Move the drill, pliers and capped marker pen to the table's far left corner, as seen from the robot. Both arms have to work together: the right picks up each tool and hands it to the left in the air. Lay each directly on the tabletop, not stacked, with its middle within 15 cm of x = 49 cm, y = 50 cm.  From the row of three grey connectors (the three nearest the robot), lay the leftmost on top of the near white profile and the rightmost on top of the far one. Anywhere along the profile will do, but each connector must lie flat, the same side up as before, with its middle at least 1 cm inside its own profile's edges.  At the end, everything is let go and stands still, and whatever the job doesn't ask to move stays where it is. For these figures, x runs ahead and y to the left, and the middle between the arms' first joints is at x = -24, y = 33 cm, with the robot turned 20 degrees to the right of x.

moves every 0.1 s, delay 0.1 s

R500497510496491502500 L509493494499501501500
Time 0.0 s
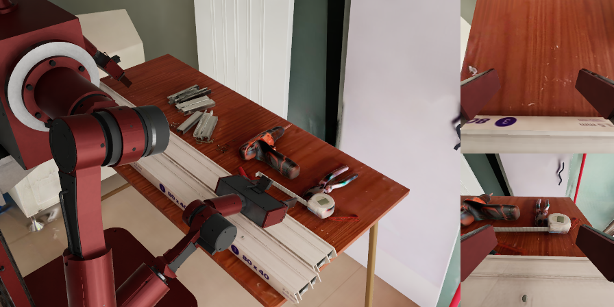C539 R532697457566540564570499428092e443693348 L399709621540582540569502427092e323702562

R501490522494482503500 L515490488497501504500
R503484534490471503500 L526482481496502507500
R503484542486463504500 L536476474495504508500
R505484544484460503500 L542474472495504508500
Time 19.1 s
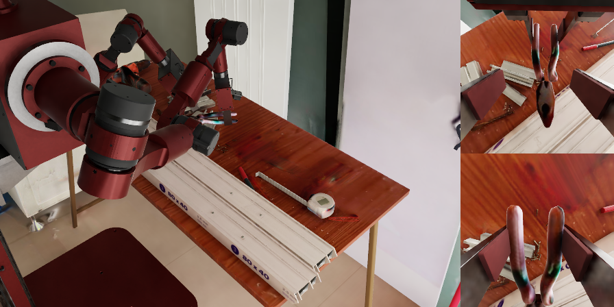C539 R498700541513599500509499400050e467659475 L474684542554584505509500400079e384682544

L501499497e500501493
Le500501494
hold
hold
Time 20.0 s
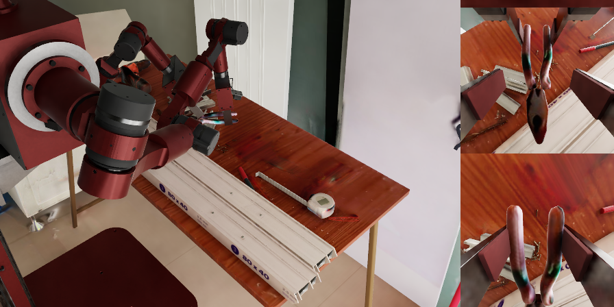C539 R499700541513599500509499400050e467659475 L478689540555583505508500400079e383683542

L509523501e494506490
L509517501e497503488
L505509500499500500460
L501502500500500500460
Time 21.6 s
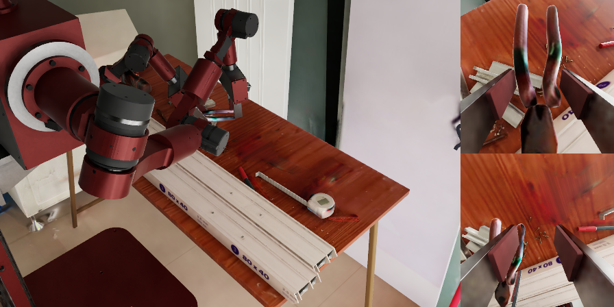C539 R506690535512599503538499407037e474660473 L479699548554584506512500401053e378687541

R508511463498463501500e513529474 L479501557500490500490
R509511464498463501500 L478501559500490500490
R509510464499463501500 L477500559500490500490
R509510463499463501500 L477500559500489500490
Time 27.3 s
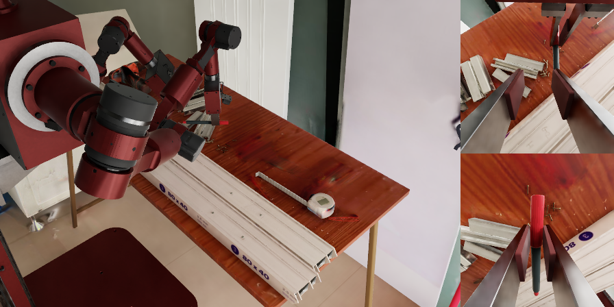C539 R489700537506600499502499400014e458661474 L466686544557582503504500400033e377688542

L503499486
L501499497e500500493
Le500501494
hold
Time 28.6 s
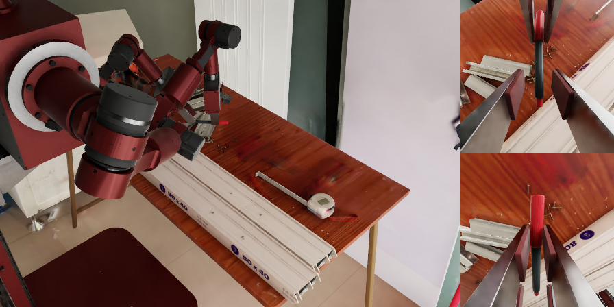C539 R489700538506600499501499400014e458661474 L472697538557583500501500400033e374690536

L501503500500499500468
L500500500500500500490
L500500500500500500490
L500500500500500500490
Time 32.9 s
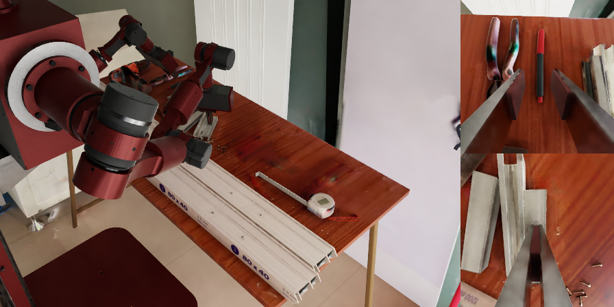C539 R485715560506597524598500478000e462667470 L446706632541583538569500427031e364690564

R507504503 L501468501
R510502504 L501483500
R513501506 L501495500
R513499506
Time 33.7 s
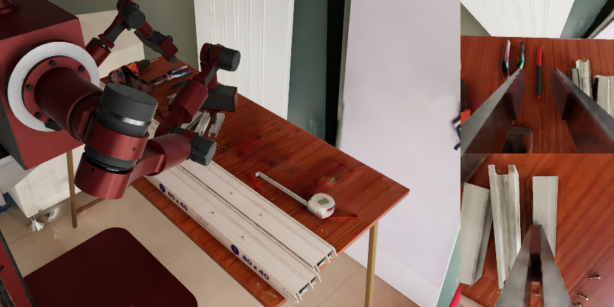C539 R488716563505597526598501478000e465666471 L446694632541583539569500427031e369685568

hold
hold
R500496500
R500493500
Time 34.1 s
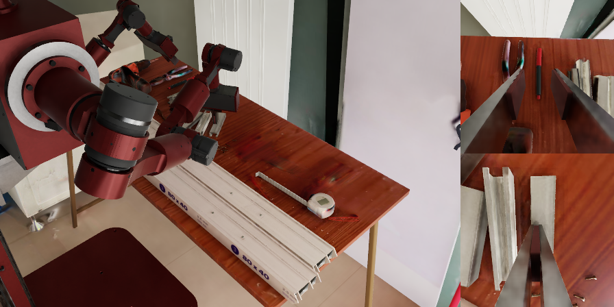C539 R489716563505597526598501478000e466665471 L446694632541583539568500427031e369685568

R503488498499500500540
R506485497498500500540
R505491499499500499521
R502498500
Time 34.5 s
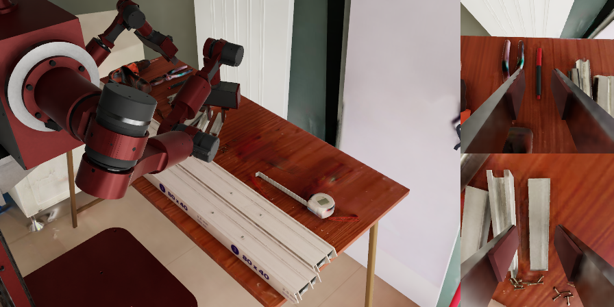C539 R490712562505597524598501478041e467664472 L446694632541583539568500427031e369685568

hold
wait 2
R501507501
R501515503
R501517502
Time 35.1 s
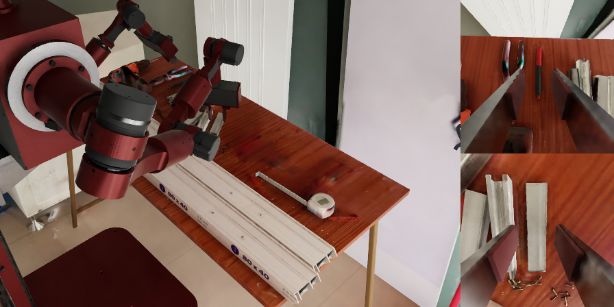C539 R490713563505597524598500478042e467663472 L446694632541583539568500427031e369685568

R500517500
R500510499500500500460
R500503500500500501460
R500500500500500500476
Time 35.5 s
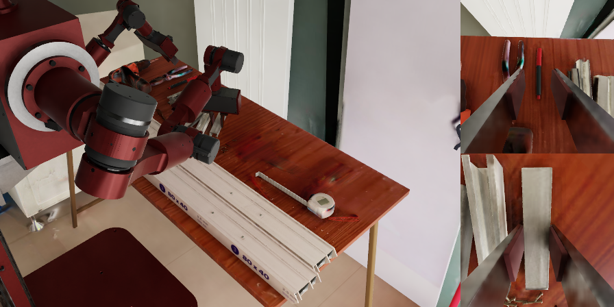C539 R491719563505597524598500478026e467664471 L446694632541583539568500427031e369685568

R500500500500500500476
R500500500500500500476
hold
R500487500
R500474500
R498462496500498500490 L502501493501508501511
R497452494500496500490 L505502486502517502511
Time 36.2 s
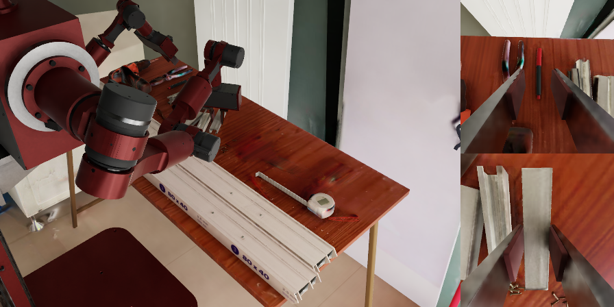C539 R490712562505597523598500479026e467664472 L447694631542582538566500425035e369685568

R488468473500485500490 L507503478503528504500
R478485452501474500490 L509504471503536505500
R474498443500472501490 L509504469503538505500
R474501442500471501490 L509504468504540505500
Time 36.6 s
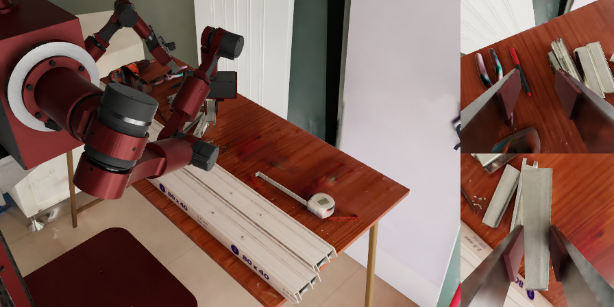C539 R484699548498597525600500507026e466670467 L450696620550584520526507404041e364685574

R475502441500470500490 L509504468504540505500
R475502441500470500490 L510503467504540505500
R476502444499472500490 L510502468504541505500
R477502446499473500490 L509503468504540505500
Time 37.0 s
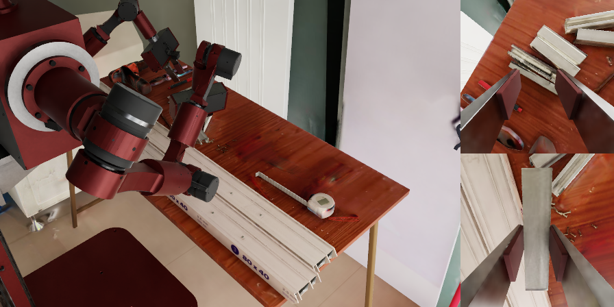C539 R473699523487597522586500551026e467683454 L455698605548588494463514408041e362680585

R486513465500483500490 L509503469504540505500
R494525484500493500490 L510502468504540506500
R497522493500497500490 L510502468505540506500
R499517498 L510502468504540505500
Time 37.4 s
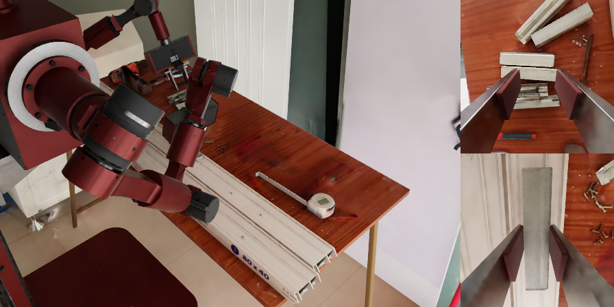C539 R468706511483597518573500569026e467690445 L459700591530592475415514450041e370668593

R500509499 L510502469504540505500
R500502499 L510501468504540505500
L509501469504538505500
L510501471505537505500
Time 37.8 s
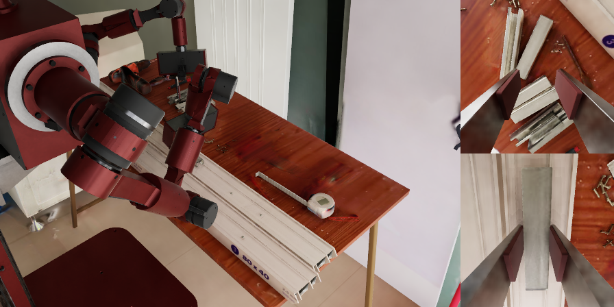C539 R468709510483597518572500569026e466691442 L462702577504595471401508511041e385655591

L508501478504528504500
L506500483502520503500
L503500491501510501500
L501499498
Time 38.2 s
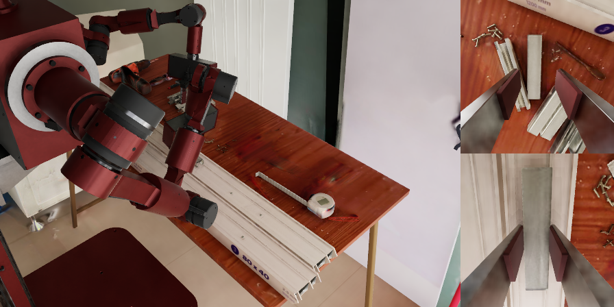C539 R468709510483597518572500569026e466691442 L465703568489597477412501548041e397645584

hold
hold
hold
R500500500500500500526 L497512493
R500500500500500500526 L494523486
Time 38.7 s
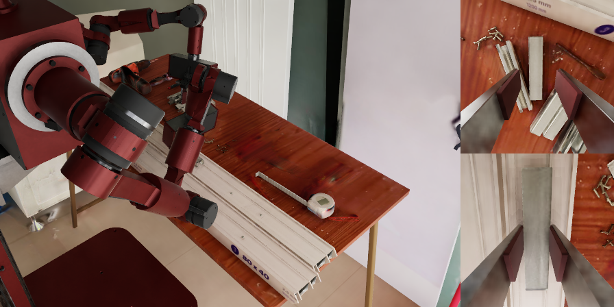C539 R468709510483597518572500569031e467691443 L465703567489597477413502549041e397645583

R500487500500500500514 L494528485
R500473500 L494529487
R505459500 L496525492
R509450500 L499521497
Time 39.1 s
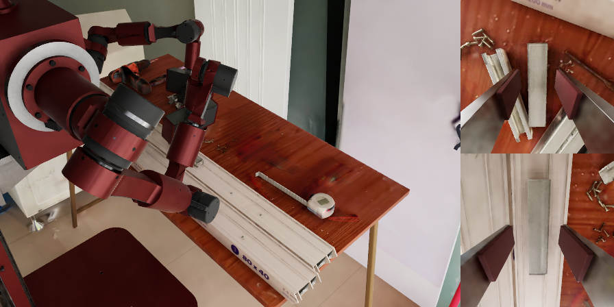C539 R468702509482597517572501569051e468688447 L463714561489597476413502549041e395653581

R512459501 L500512500500500500460
R513470501 L500503500500500500460e501504494
R508485500 L500500500500500500476e501503494
R502497500 L500500500500500500476
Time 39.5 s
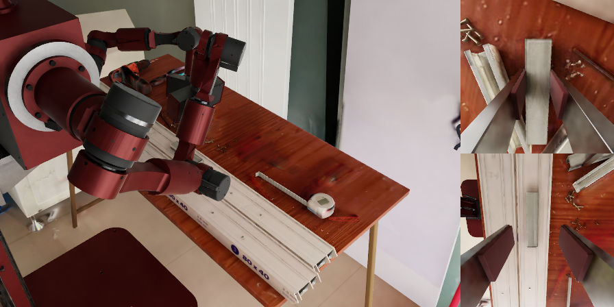C539 R473686510483597518572500569051e474680456 L463718562489597477413501548026e394655579

L500500500500500500476
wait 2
L500487500
L500475500
L498462498500498500490
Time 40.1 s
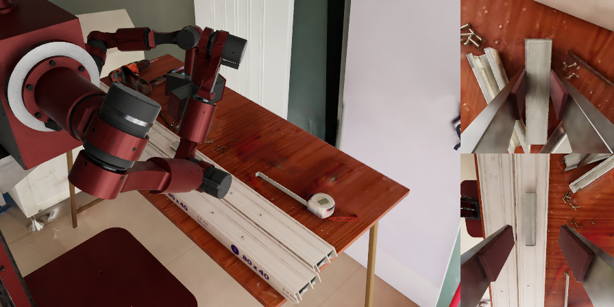C539 R473685510483597519572500569051e475679456 L462715561488597477413501549026e394655579

L495453496500496500490
L478468483500482500490
L462485470500467500490
L453496464499463500490
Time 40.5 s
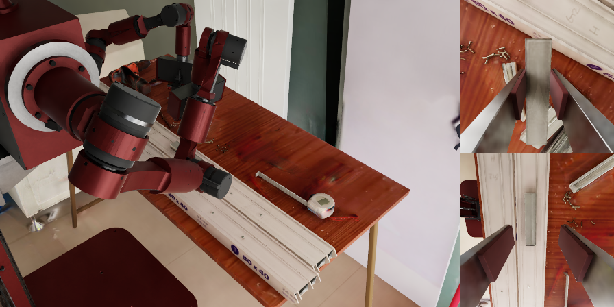C539 R473685510483597519572500569051e475679456 L457699555494597475404501528026e390659579

L452501461499462499490
L451503460499461500490e466555455
L451502461499461500490e469549445
L454503463500463500490
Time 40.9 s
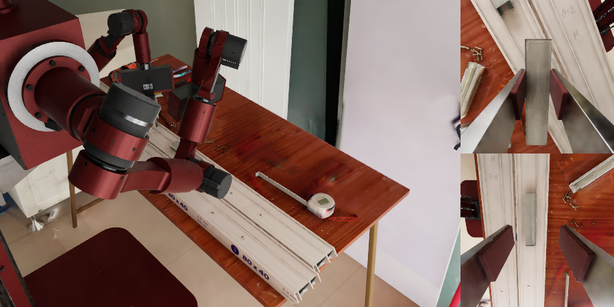C539 R473685510483597518572500569051e475679456 L436698540509596475405501468026e375682567

L457504465500465500490
L472514477499479500490
L486525488499491500490
L494522496500496501490e479512486
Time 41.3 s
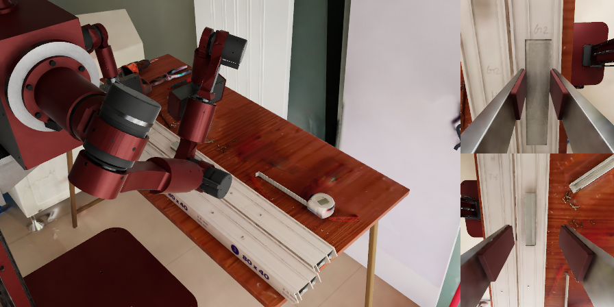C539 R473685510483597518572500569051e475679456 L421703528519596480426501433026e364695549

L498517499e487508486
L500509500
L499502500
hold
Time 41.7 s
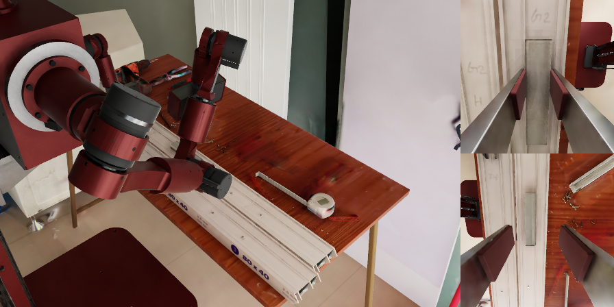C539 R473685510483597518572500569051e475679456 L421708527518596481427500431026e359698546

hold
L500500500500500500526
L500499500500500500526
L500486500500500500514
L500473500e523491483
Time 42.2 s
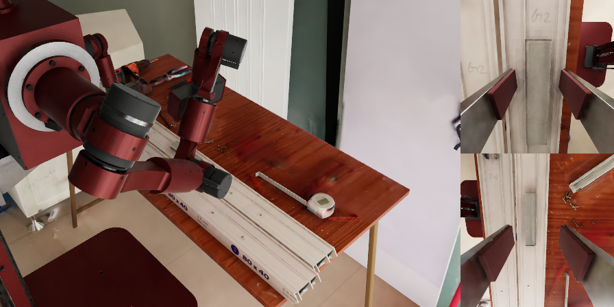C539 R473685510483597518572500569051e475679456 L420707527518596481428500431051e361697545

L501458500e537483479
L501447499
L502456499
L502467499
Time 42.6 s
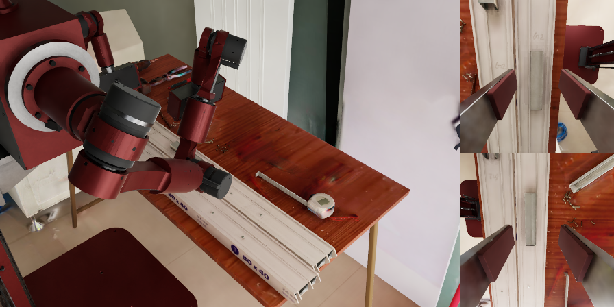C539 R473685510483597518572500569051e475679456 L420690527518597481428500431051e374690538

L501483500
L501496500e503498504
hold
hold
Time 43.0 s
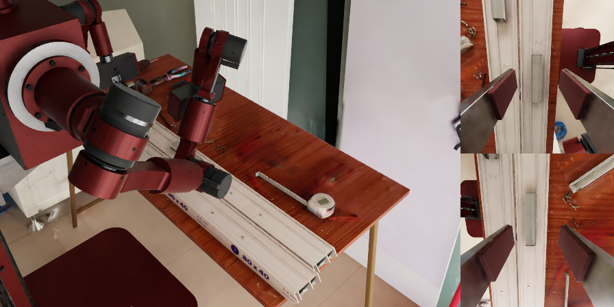C539 R473685510483597518572500569051e475679456 L420684527518597481428500431051e381685536

hold
hold
hold
hold
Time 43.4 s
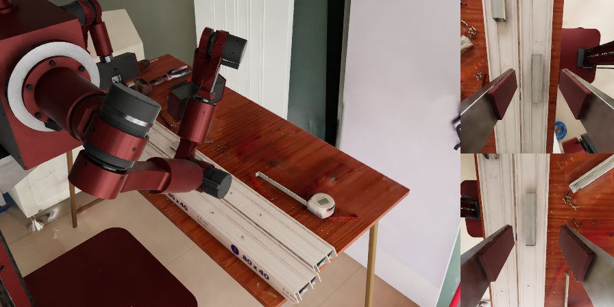C539 R473685510483597518572500569051e475679456 L420684527518597481428500431051e381685537

hold
hold
hold
hold
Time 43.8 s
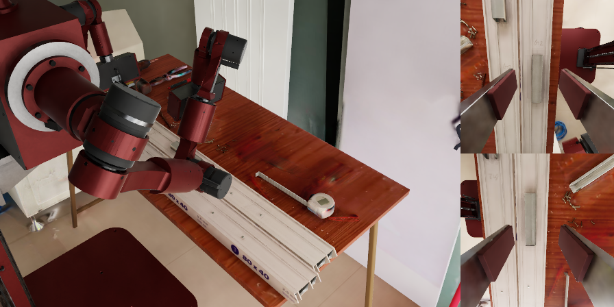C539 R473685510483597518572500569051e475679456 L420684527518597481428500431051e381685537

hold
hold
hold
hold
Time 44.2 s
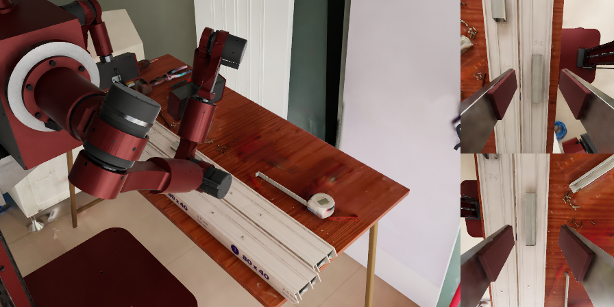C539 R473685510483597518572500569051e475679456 L420684527518597481428500431051e381685537

done
